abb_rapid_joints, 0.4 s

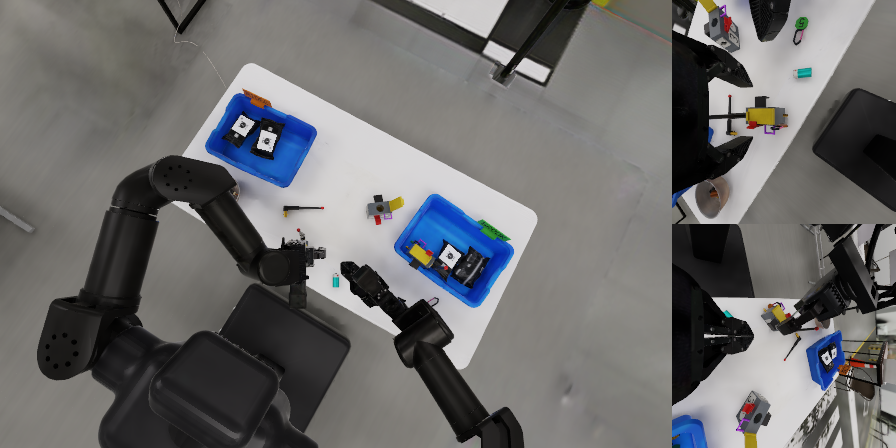R joints 111 -113 -79 -120 -50 17 16, 349 -75 121, 15 69 -70, 98 -22 0, 0. L joints -101 18 -130 -129 3 54 -53, 325 60 101, 18 12 -98, -53 85 1, 90. Camera 292 -82 1152, 15 9 -98, 52 -85 0
T_ROB_R: MoveAbsJ [110.6,-113.5,-78.5,-120.0,-49.8,17.2,16.1], vmax, fine, tool0;
T_ROB_R: g_MoveTo 0.0;
T_ROB_L: MoveAbsJ [-100.9,18.0,-129.6,-128.9,3.4,54.0,-52.8], vmax, fine, tool0;
T_ROB_L: g_MoveTo 90.0;

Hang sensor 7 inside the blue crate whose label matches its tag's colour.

T_ROB_L: MoveAbsJ [-99.1,17.5,-130.7,-126.7,2.5,53.2,-51.5], vmax, fine, tool0;
T_ROB_L: g_MoveTo 89.8;
